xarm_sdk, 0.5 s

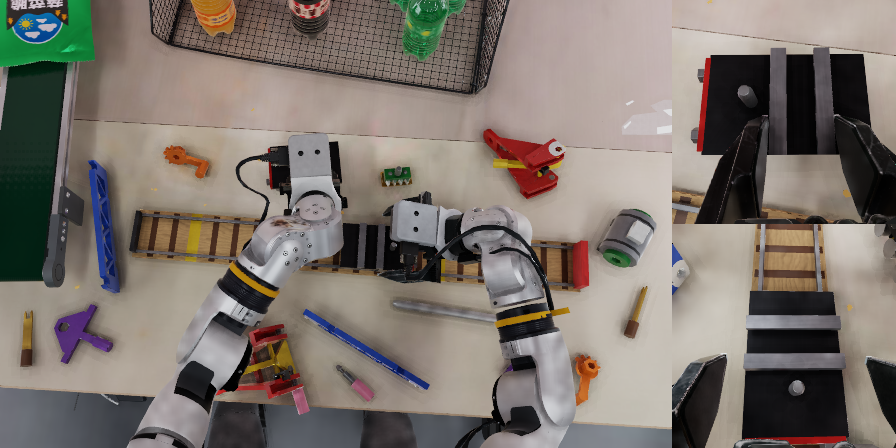R 328 -93 56, 4 71 -70, 100 -5 0, 80. L 425 15 59, 68 9 -72, 13 -99 -1, 36. Camera 139 -29 850, 26 1 -97, 3 -100 0
right.set_servo_cartesian([328.3, -93.3, 55.7, 179.9, -45.2, 87.3])
right.set_gripper_position(830)
left.set_servo_cartesian([424.6, 15.1, 59.0, -179.2, -43.6, 6.6])
left.set_gripper_position(375)

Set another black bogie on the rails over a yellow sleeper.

right.set_servo_cartesian([328.2, -93.4, 55.6, 179.9, -45.2, 87.2])
right.set_gripper_position(832)
left.set_servo_cartesian([423.8, 23.4, 61.8, -181.2, -43.4, 8.2])
left.set_gripper_position(0)
